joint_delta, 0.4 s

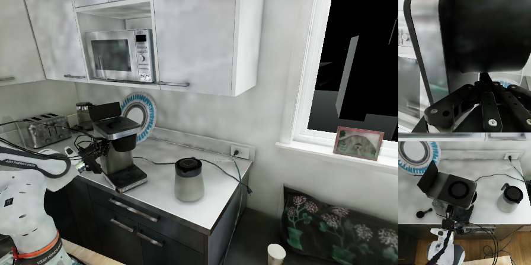R joints -40 -54 85 -165 -113 125 96, 467 84 270, 91 -25 34, 32 -10 -94, 0. Camera -283 -719 693, 86 36 -37, 38 -93 -1

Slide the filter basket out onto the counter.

R500500498496495499506501
